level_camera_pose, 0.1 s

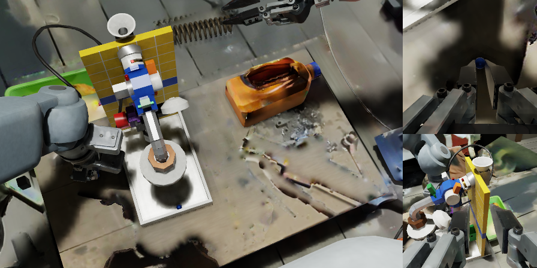R 43 596 445, -91 42 -6, -6 0 100, 24. L -228 969 305, -1 100 0, -12 0 -99, 11. Camera 984, 0 92 38, 100 0 0
R511649361409542494494500600024 L443742326499600500488500401011

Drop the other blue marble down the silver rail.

L443737326500600500488500401000
